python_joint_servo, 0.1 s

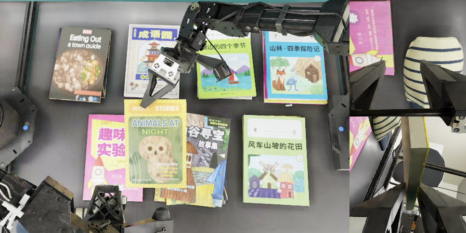R joints -25 34 -3 -100 -77 -38, 28 68 172, -83 50 -26, -29 1 96, 10. L joints -35 13 6 6 74 -37, -212 129 137, 12 -1 -99, -99 0 -12, 36. Camera -169 0 809, 25 2 -97, 2 -100 -2
right.servo_j([-0.444, 0.591, -0.046, -1.742, -1.351, -0.656])
right.gripper.move(0.010)
left.servo_j([-0.614, 0.232, 0.107, 0.104, 1.293, -0.641])
left.gripper.move(0.036)

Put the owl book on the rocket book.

right.servo_j([-0.394, 0.635, -0.183, -1.748, -1.309, -0.571])
right.gripper.move(0.000)
